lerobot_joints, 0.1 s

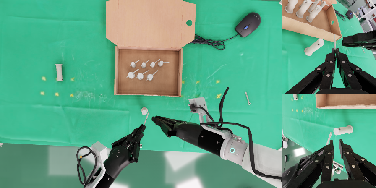R joints 59 -48 -55 74 -77 -44 85, 341 -43 109, 18 69 -70, 7 -72 -69, 13. L joints -8 73 19 -68 30 33 18, 308 4 102, 72 -58 -38, -22 -71 67, 3. Camera 455 -1 871, -4 1 -100, 1 -100 -1
{"right_j1.pos": 58.7, "right_j2.pos": -48.4, "right_j3.pos": -55.2, "right_j4.pos": 74.1, "right_j5.pos": -77.1, "right_j6.pos": -43.8, "right_j7.pos": 84.5, "right_grip.pos": 12, "left_j1.pos": -8.0, "left_j2.pos": 73.3, "left_j3.pos": 18.9, "left_j4.pos": -67.8, "left_j5.pos": 30.1, "left_j6.pos": 32.7, "left_j7.pos": 18.0, "left_grip.pos": 3}

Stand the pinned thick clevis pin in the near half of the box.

{"right_j1.pos": 53.4, "right_j2.pos": -50.7, "right_j3.pos": -53.1, "right_j4.pos": 73.3, "right_j5.pos": -80.0, "right_j6.pos": -38.9, "right_j7.pos": 61.2, "right_grip.pos": 14, "left_j1.pos": -8.4, "left_j2.pos": 70.7, "left_j3.pos": 16.9, "left_j4.pos": -66.2, "left_j5.pos": 33.5, "left_j6.pos": 36.1, "left_j7.pos": 25.4, "left_grip.pos": 0}
